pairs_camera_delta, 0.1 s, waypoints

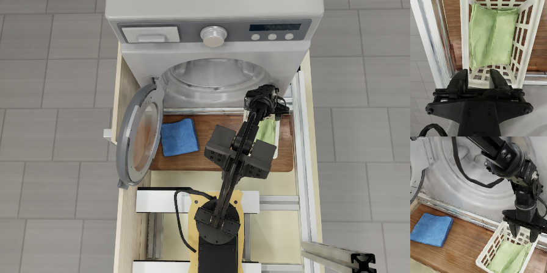R 172 -56 910, 22 24 95, -97 -3 23, 30. Camera 965, -4 -24 -97

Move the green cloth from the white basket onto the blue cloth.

position x=+2 y=+5 z=+0 rotation rx=-0.8 ry=+0.1 rz=+1.7 grip=-1
